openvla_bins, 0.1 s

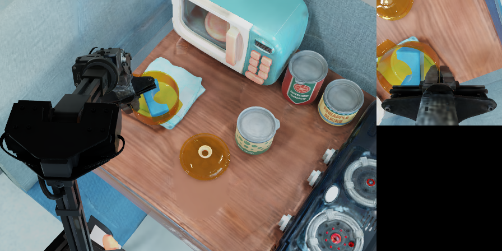R -98 -36 925, 8 34 94, -92 39 -6, 4. Camera 900, 0 -41 -91

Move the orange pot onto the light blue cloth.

131 121 134 127 128 128 0
